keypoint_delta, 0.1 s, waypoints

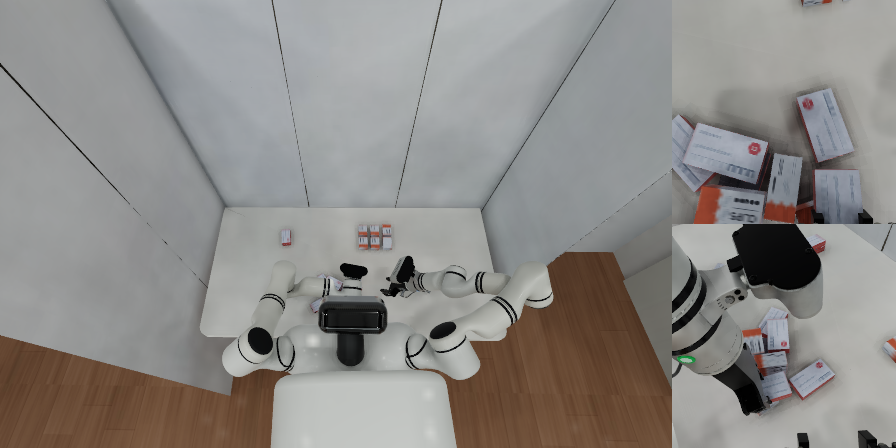R 161 1238 450, -49 84 26, 47 0 88, 45. L 40 1353 433, 4 97 22, 98 0 -20, 30. Camera 1396, -2 87 50, 100 2 0

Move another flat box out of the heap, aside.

R500501500499500496503500504 L501499501491499501509500497
